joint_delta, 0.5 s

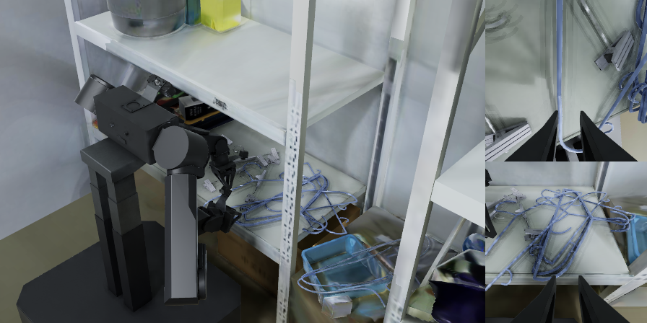R joints 40 35 34 -134 -7 -46 14, 194 -213 112, 91 2 -41, 2 -100 0, 23. L joints 43 -16 -78 104 70 63 -66, 334 -26 48, 0 -31 -95, -26 -92 30, 23. Camera -833 -1286 1410, 57 57 -59, 71 -70 0

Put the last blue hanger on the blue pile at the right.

R500500500500500500500501 L477494502477501472522501
